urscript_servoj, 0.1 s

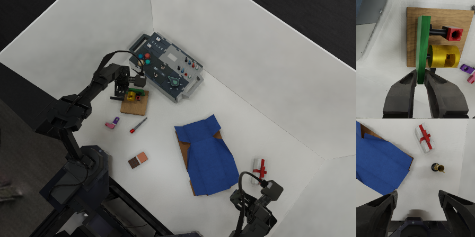R joints 1 -22 18 -2 78 2, 298 -290 346, 26 0 -97, 2 -100 1, 67. L joints 18 19 19 -2 54 77, 365 413 95, -2 -3 -100, -85 -53 4, 10. Camera 205 -39 1269, 17 13 -98, 64 -77 1
servoj([0.0236, -0.3862, 0.3190, -0.0350, 1.3637, 0.0274]) # right
rq_move(0) # right
servoj([0.3205, 0.3312, 0.3277, -0.0387, 0.9344, 1.3457]) # left
rq_move(218) # left

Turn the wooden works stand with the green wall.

servoj([0.3520, 0.2749, 0.3898, -0.0393, 0.9084, 1.1167]) # left
rq_move(255) # left
